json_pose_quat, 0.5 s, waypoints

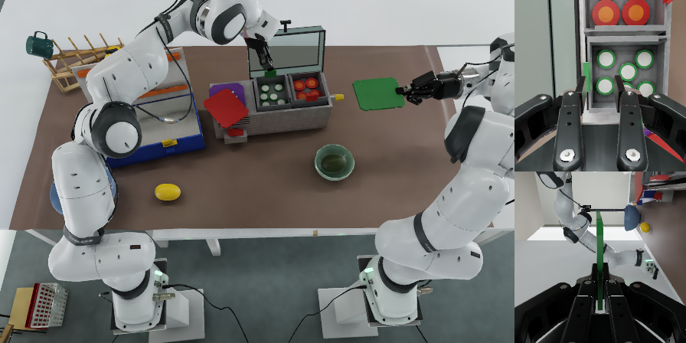R 449 -405 302, -12 99 0, 0 0 -100, 7. L 617 -31 242, 4 -31 -95, -100 -9 -1, 32. Camera -230 27 1163, 44 -1 -90, -2 -100 0
{"right": {"position": [0.449, -0.405, 0.302], "rotation": [0.704, -0.707, -0.044, 0.044], "gripper": 0.007}, "left": {"position": [0.617, -0.031, 0.242], "rotation": [0.106, 0.729, -0.666, 0.121], "gripper": 0.032}}

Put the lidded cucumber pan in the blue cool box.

{"right": {"position": [0.448, -0.405, 0.302], "rotation": [0.704, -0.707, -0.045, 0.044], "gripper": 0.000}, "left": {"position": [0.629, -0.034, 0.234], "rotation": [0.126, 0.730, -0.658, 0.137]}}
